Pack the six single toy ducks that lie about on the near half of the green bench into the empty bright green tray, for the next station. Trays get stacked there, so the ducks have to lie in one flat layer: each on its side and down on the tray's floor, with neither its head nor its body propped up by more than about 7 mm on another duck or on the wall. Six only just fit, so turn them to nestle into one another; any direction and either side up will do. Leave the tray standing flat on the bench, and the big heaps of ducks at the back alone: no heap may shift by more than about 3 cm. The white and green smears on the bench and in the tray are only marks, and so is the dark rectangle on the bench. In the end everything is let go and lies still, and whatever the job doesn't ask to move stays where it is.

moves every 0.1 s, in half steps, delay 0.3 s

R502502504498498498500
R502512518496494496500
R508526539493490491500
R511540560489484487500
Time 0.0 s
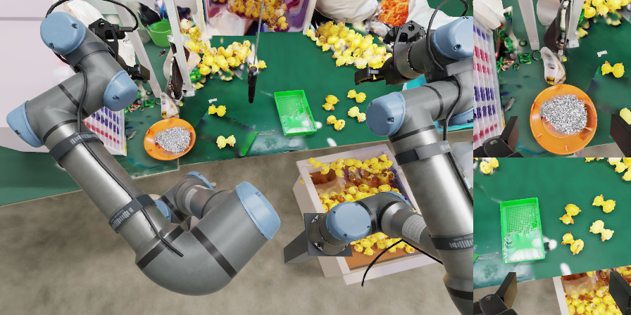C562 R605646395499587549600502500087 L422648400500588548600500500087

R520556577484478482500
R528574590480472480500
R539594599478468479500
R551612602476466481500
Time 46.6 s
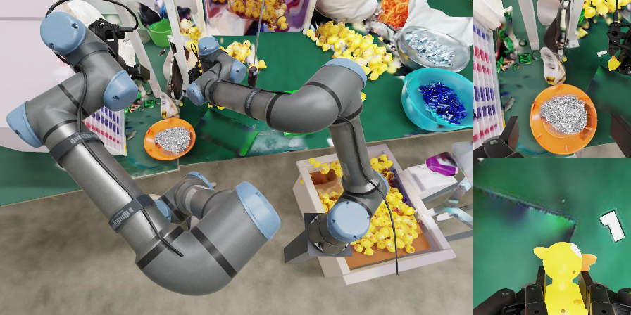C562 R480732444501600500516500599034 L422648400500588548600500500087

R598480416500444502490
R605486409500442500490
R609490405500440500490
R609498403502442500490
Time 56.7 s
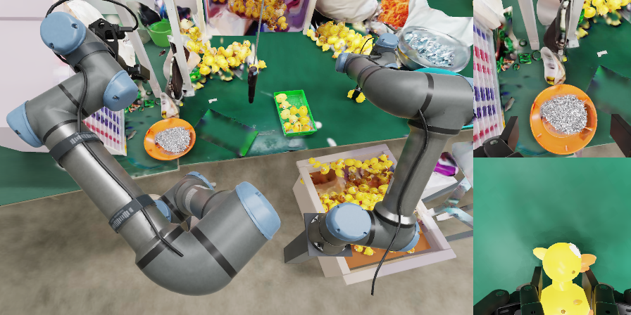C562 R650746468500600500557500582038 L422648400500588548600500500087

R500484500500500500466
R500474500
R502466502
R500466502
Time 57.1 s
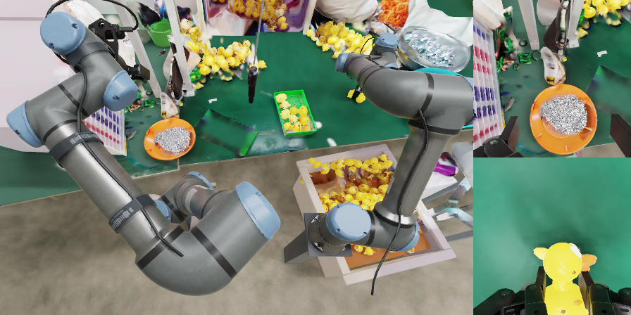C562 R650746467500600499557501582034 L422648400500588548600500500087

R502466502
R500466500
R500464502
R500464500
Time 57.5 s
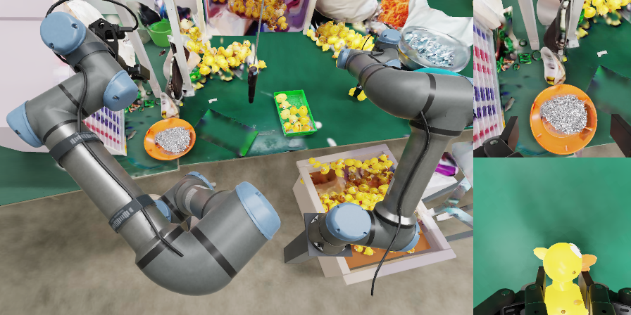C562 R650741467500600499557501582034 L422648400500588548600500500087

R502464502
R502464500
R502474502
R500486500
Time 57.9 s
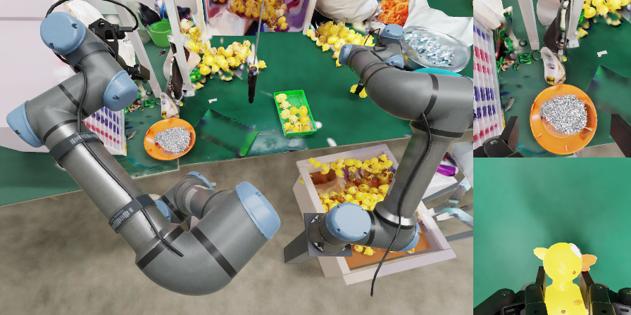C562 R650736467500600499557501582034 L422648400500588548600500500087

R500494500
R500496500
R500496500
R502496500
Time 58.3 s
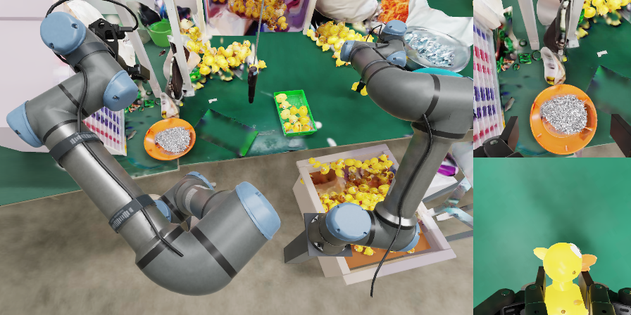C562 R650732467500600499557501582034 L422648400500588548600500500087

R500496500
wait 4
R479498504
R419498509
R337498514500504500490
R270498509500506500490
R233500492500508500490
R228500470500508500490
